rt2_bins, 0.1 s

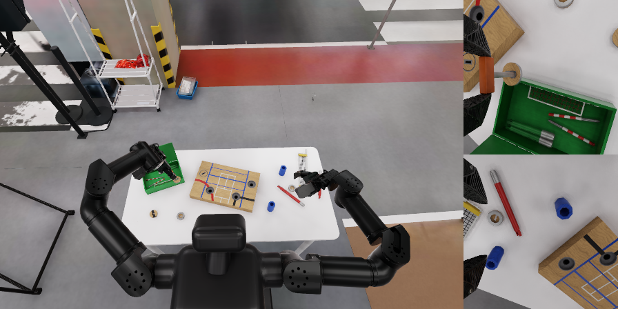R 430 -385 206, 34 25 -91, 79 45 42, 69. L 533 275 164, 14 -21 -97, 82 57 0, 50. Camera -108 -42 1327, 55 -1 -84, -2 -100 -1

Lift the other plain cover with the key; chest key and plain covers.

0 128 128 128 128 128 128 66 130 132 127 128 128 128 235
